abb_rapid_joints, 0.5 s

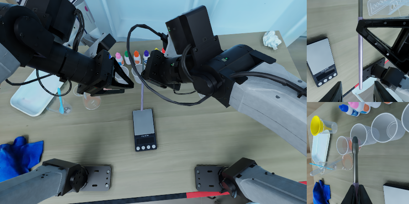R joints 33 78 56 -27 -22 49, 274 20 167, 31 65 -70, -2 -73 -69, 5. L joints -11 78 69 -71 42 -16, 223 69 200, -1 -68 -73, 2 -73 68, 34. Camera 55 -6 553, 34 1 -94, 0 -100 -1
T_ROB_R: MoveAbsJ [32.5,77.7,55.9,-27.0,-22.4,49.3], vmax, fine, tool0;
T_ROB_R: g_MoveTo 5.0;
T_ROB_L: MoveAbsJ [-11.4,78.1,68.7,-70.8,42.1,-16.4], vmax, fine, tool0;
T_ROB_L: g_MoveTo 34.1;

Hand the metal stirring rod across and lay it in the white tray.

T_ROB_R: MoveAbsJ [32.5,77.5,57.5,-26.6,-22.0,50.2], vmax, fine, tool0;
T_ROB_R: g_MoveTo 0.0;
T_ROB_L: MoveAbsJ [-11.9,77.5,68.9,-71.1,43.3,-16.8], vmax, fine, tool0;
T_ROB_L: g_MoveTo 33.8;
